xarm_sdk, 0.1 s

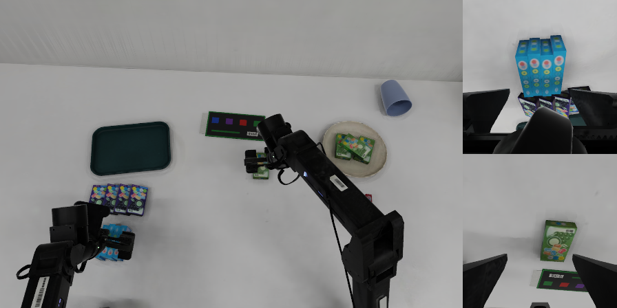R 441 -92 57, 34 4 -94, -11 99 0, 87. L 214 317 67, 41 -4 -91, 13 99 1, 86. Camera 18 18 883, 48 1 -88, 4 -100 1
right.set_servo_cartesian([440.8, -92.1, 57.3, -180.0, 19.8, -173.6])
right.set_gripper_position(841)
left.set_servo_cartesian([214.2, 316.7, 66.8, 179.2, 24.5, 172.1])
left.set_gripper_position(832)

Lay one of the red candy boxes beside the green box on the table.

right.set_servo_cartesian([422.8, -118.4, 69.5, -174.9, 14.0, -164.5])
right.set_gripper_position(850)
left.set_servo_cartesian([227.2, 310.4, 69.2, 176.9, 22.5, 162.7])
left.set_gripper_position(850)
